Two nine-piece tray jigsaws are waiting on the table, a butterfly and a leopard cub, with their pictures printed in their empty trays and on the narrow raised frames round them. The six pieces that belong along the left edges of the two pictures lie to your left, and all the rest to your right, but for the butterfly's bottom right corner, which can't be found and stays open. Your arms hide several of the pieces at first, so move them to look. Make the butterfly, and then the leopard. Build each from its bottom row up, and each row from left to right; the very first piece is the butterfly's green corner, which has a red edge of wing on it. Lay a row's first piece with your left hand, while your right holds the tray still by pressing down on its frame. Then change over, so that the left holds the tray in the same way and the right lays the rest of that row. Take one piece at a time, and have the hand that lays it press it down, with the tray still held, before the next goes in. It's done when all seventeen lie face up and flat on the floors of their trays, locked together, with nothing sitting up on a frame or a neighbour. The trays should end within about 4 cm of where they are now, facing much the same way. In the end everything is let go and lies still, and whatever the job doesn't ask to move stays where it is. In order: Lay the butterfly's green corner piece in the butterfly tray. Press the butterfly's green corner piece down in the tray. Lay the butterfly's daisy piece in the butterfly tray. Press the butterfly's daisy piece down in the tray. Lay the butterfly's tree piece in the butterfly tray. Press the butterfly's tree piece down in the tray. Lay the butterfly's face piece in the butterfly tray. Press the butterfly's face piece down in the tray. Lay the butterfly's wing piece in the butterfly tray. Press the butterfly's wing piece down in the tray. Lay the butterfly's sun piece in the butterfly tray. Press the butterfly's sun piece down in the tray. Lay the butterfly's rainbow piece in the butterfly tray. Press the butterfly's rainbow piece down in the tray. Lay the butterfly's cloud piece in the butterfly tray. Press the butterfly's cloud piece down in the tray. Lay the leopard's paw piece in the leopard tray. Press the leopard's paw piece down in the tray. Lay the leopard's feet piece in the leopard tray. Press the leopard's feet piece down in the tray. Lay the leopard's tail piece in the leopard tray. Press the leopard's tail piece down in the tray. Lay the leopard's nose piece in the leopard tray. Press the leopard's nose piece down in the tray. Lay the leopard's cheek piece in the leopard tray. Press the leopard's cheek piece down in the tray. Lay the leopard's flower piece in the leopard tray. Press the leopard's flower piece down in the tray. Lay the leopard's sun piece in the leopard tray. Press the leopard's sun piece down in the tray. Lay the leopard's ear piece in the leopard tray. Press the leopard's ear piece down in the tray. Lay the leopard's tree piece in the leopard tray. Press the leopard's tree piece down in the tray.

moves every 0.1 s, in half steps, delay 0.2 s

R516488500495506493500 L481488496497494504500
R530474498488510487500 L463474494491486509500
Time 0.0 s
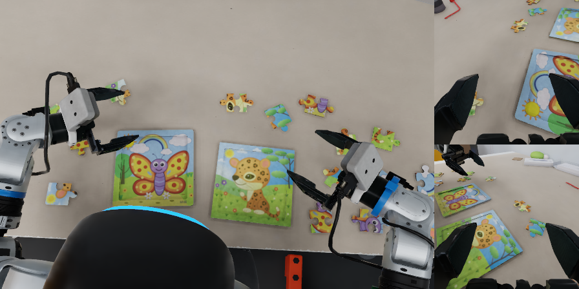C572 R535648294423525558560498580082e559638223 L463655313582542538537512408082e419638250

R548460498484514482500 L442462489487480512500
R556456499484516482500 L434456490487478512500
R557462501486516484500 L434460490489480511500
R559464501486516486500 L432460490489482509500
R564464500484516484500 L428460489489480509500
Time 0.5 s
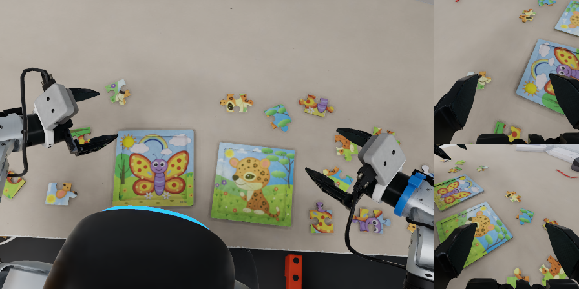C572 R543643294431540560565499576082e563631223 L452650312574552543546508412082e414633247

R562466498484516486500 L432464490489482509500
R559474501484516486500 L434458490489482509500
R554482499487514490500 L438454491489482507500
R551486502487514490500 L441456493489482507500
R544490501489512489500 L449462494491484505500
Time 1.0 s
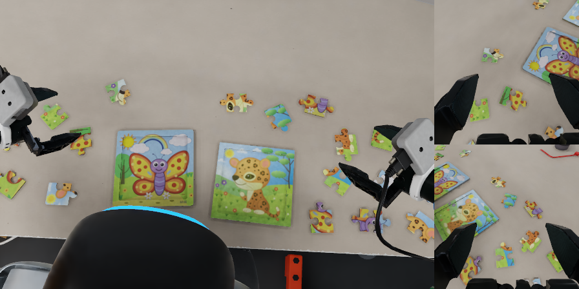C572 R555638293443556560572500569082e567621224 L438643309563562546556505417082e410624245

R538494501489512489500 L455472495491486505500
R534498500487512490500 L461480497491486505500
R530498500489510491500 L467486496493486505500
R526498499491508491500 L471490497493488505500
R522498499491508493500 L473492497495490505500
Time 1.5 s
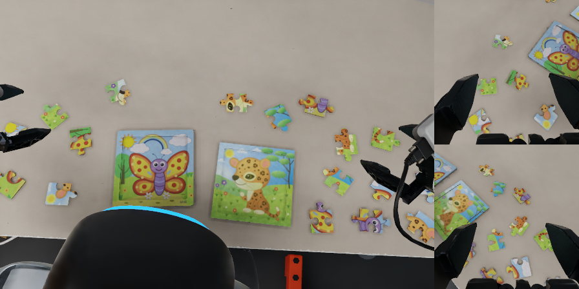C572 R563636293452565558577501563082e569615226 L429637308556568547564501423082e408618244

R520496500493508493500e500472504 L474492499495490505500
R520496502491508493500 L474496499493488505500
R518494502491510493500 L474496499493488507500
R517494504493510495500 L478498499493488507500
R512496501496506497500 L484498500497492504500e498480496
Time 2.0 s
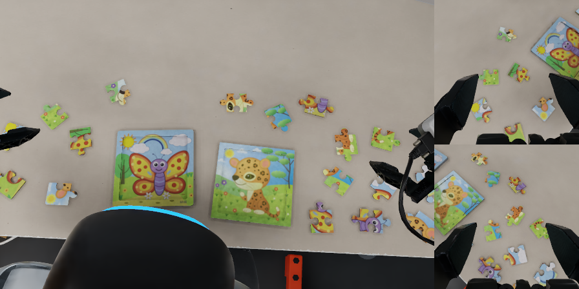C572 R566637293458572555580501560082e569610227 L425636307551572547568499427082e407615244

R508496501 L490496501498494502500e498484496
R506496501 L496494502
R504494503 L497492504
R504494503 L495494505
R504494501 L494496503
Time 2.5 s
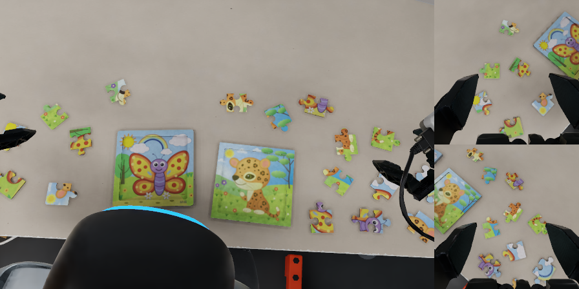C572 R568637293460575554581502558082e569608228 L424636306548575546570498429082e407612244

R502496502 L498498502
R502496502 L500498500
hold
hold
hold
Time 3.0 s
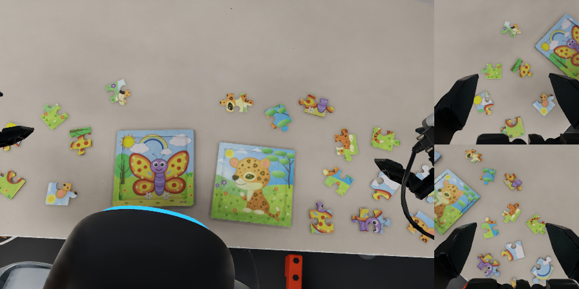C572 R568636293461574554582501557082e569608228 L423636307548574547571499430082e407612244

hold
R486500500500494500500 L493528491498498502467
R472500499500488502500 L486556482498494502467
R462500501502484502500 L481576476499494504479
R472502499502488502500 L486552484
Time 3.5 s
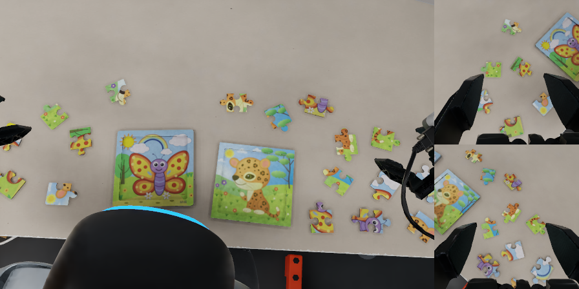C572 R568636293460574554581501558082e569608228 L422638306547575547572498431061e407613242

R456502499502484502500 L479542474499496506500
R437500500502478502500 L471542461497492506500
R424498501502474504500 L462548450497490506500
R417502500502472504500 L460538451499490508500
R413506499500472504500 L457536447499490508500
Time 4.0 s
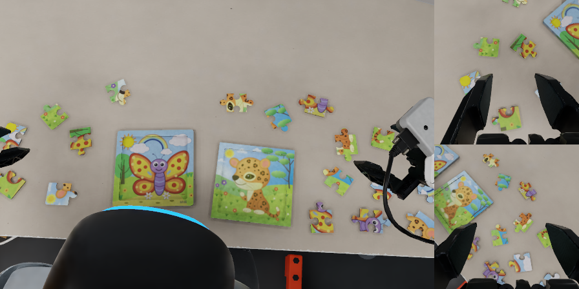C572 R558636293453573550573500569082e569608228 L417651298543577547576496436049e408619235

R419508498500474504500 L460530451499492506500
R419508496499474504500 L467528458499492506500
R417510496499474504500 L467528462497490506500
R421510496497474504500 L471528463495490507500
R423522493495476505500 L478524472497492504500
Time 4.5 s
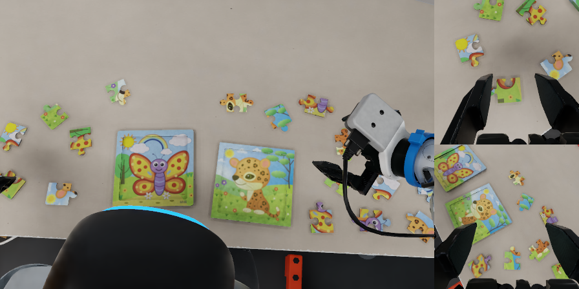C572 R540635294442570541557498582082e569609232 L409658288536579549581498442049e410622225

R423532493495476505500 L486522482497492504500
R423536493497474504500 L488520485496494502500
R427544495498476502500 L492516487496496502500
R431550496498476500500 L497512488
R429554497498476500500 L499508492
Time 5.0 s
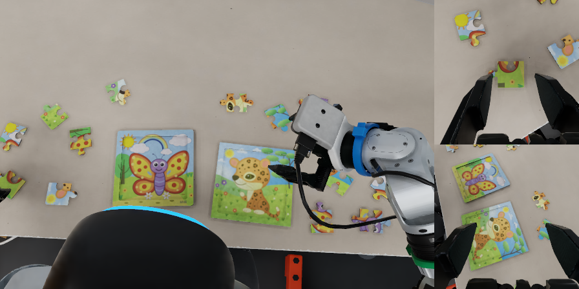C572 R523638294432567529540500592082e568614240 L405662284532581549585499447049e412623222

R449540498500482500500 L501506494
R445536499500482500500 L501506494
R437532500502478500500 L501506494
R427534499502476502500 L501504496
R454530500500484500500
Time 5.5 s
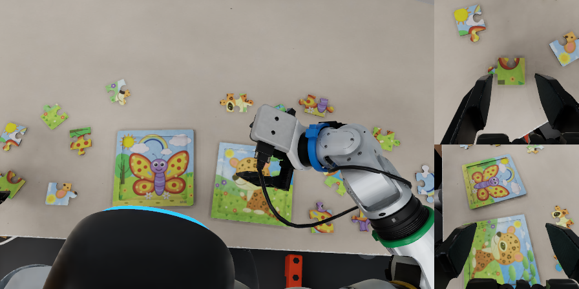C572 R509646293427566518525501597082e565621248 L405663283531581549585499448049e412623222

R462524499500484500500
R464520500502482500500
R462518499502480502500
R470518500502484502500
R474514499502486502500
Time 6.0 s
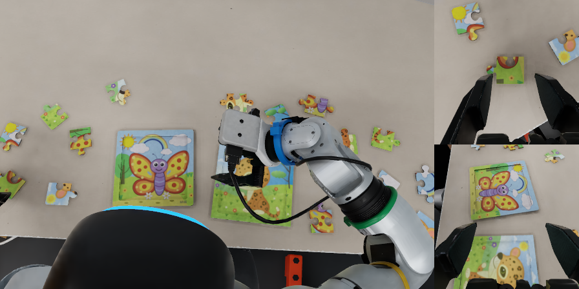C572 R499651294425565508512501599082e560626255 L405663283531582548585499447049e412623221

R478508499502488500500
R482508498502488500500
R484510498500488502500
R482510498500488502500
R482510498502488502500
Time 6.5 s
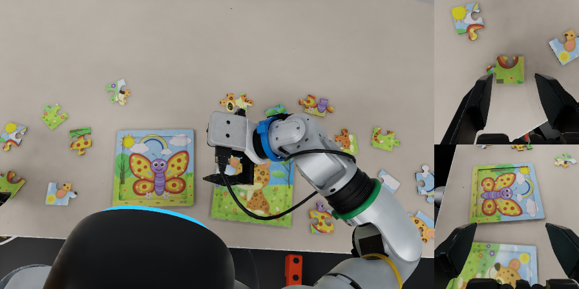C572 R495655294424565502504501600082e557627257 L405663283531582548585499447049e412623221

R486506498502490502500
R490502497502494502500
R492498497
R492498497
R492498497
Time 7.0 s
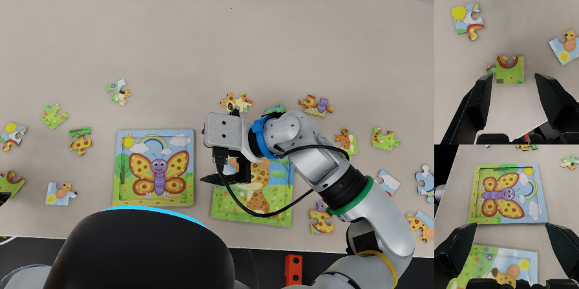C572 R494656294423564499500502600082e556628259 L405663283531582548585499447049e412623221

R492498497
R494498497
R496498499
R498498498
hold
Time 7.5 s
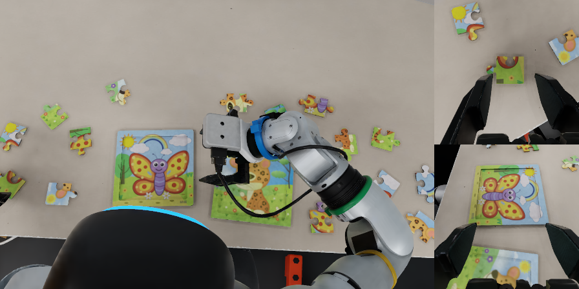C572 R493656294423564498499501600082e555629259 L405663283531582548585499447049e412623221

hold
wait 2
R488526499500498498460 L498512498
R477554497501498496460 L496524499
R471574497499498494462 L492534499500502500500
R486556498499500494481 L494524499
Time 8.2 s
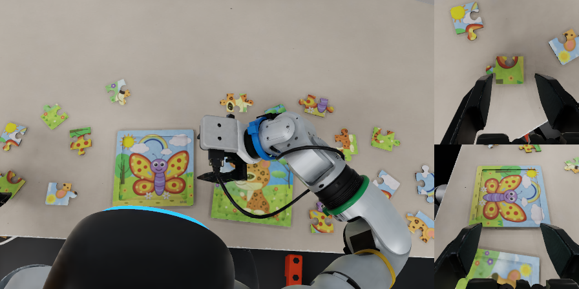C572 R491658293423564497497501600059e554630259 L405664283531582548585499447049e412624221

R490538499500500496492 L496512499
R492528499500500496500 L498504498
R492526497 L496510500
R498522498 L496518500
R504520498498502496500 L496524497
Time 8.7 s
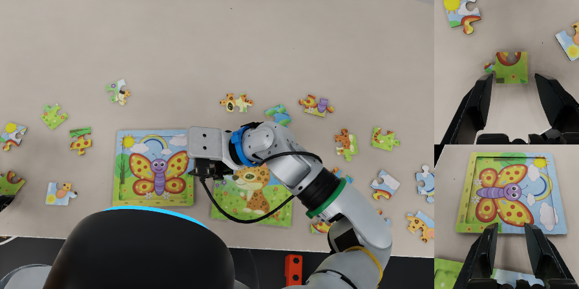C572 R487667293425566496496501600031e551634260 L404668283532582548584499446049e413625222

R507520495495504495500 L497524494496500500500
R509520493495504495500 L497516494
R509520493493504495500 L499512494
R509518493493504495500 L499510492496498499486
R509518493493502495500 L499510492496496499486
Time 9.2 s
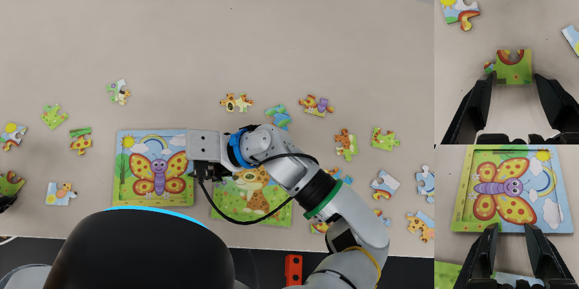C572 R487670293426567497496501600031e550635260 L404670283532581549584500445048e413627222

R509518493493502495500 L499510492496496499492
R509518493493502495500 L499510492496496499495
R509518495495504495500 L499510492496496499495
R509518495495504495500 L499510492496496499495
R509518493493504495500 L499502494496498499505
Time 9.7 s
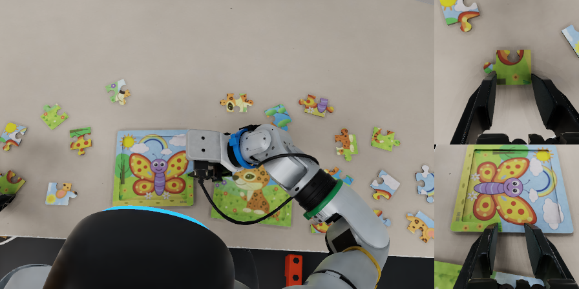C572 R487670293426567497496501600031e550635260 L404670283532581549583501445039e413627222

R509516493493502495500 L500494496
R509516493493502495500 L500494498
R509516493493504495500 L500488498
R507516495496504497500 L500484500
R507516495496504497500 L500478502
R509516493493502495500 L501474506
R509516493493502495500 L501478508
